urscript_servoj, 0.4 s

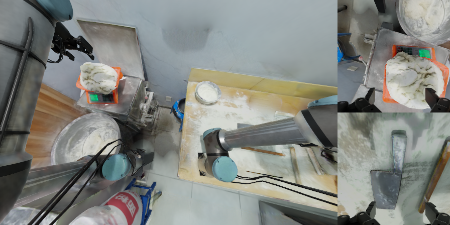R joints 4 -62 82 -76 -84 -171, 196 -758 119, 7 57 -82, -99 12 1, 87. L joints 93 -94 82 -88 -87 -2, 490 445 424, 17 6 -98, -11 99 4, 87. Camera 70 14 754, 39 1 -92, 2 -100 0
servoj([0.0727, -1.0746, 1.4398, -1.3306, -1.4611, -2.9824]) # right
rq_move(2) # right
servoj([1.6282, -1.6348, 1.4327, -1.5375, -1.5205, -0.0434]) # left
rq_move(0) # left

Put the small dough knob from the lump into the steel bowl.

rq_move(0) # right
servoj([1.8337, -1.2889, 1.1175, -1.3951, -1.5735, 0.0902]) # left
